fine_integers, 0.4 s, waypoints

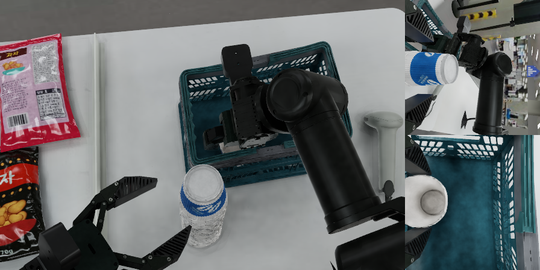R 515 -97 78, 18 2 -98, 8 -100 -1, 79. L 340 27 325, 49 -83 -26, -86 -51 0, 80. Camera 132 6 1170, 34 -3 -94, -9 -100 0
51471,-9735,7829,-31131,-1236,-2785,7897,33973,2725,32478,18260,-10432,14059,8011

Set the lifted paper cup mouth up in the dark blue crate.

51379,-9870,7509,-31185,-1251,-2753,7620,33991,2741,32464,18265,-10441,14062,8028
